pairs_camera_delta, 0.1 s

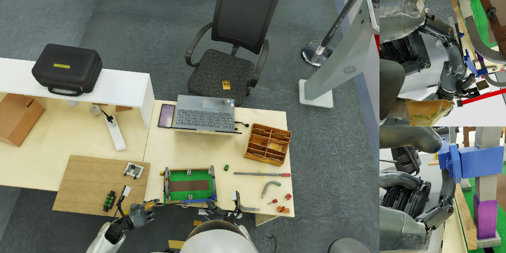R 81 350 1195, -78 -63 7, -2 13 99, 13, tips 29 114 122, 18 135 132, 2 107 74, -19 110 78, -39 109 74. L -150 329 1114, 86 -39 -32, -39 -11 -92, 35, tips 55 -109 117, 59 -151 129, 28 -105 68, 7 -114 72, -12 -119 68. Camera 1320, 1 -46 -89

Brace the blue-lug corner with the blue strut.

R: position x=+1 y=+0 z=+2 rotation rx=-0.1 ry=+1.5 rz=-1.1 grip=-9 thumb thumb_x=+0 thumb_y=+0 thumb_z=+0 index index_x=+0 index_y=+0 index_z=+0 ring ring_x=+0 ring_y=+0 ring_z=+0 | L: position x=+0 y=+0 z=+0 rotation rx=-0.1 ry=+0.0 rz=+0.1 grip=+4 thumb thumb_x=+0 thumb_y=+0 thumb_z=+0 index index_x=+0 index_y=+0 index_z=+0 ring ring_x=+0 ring_y=+0 ring_z=+0
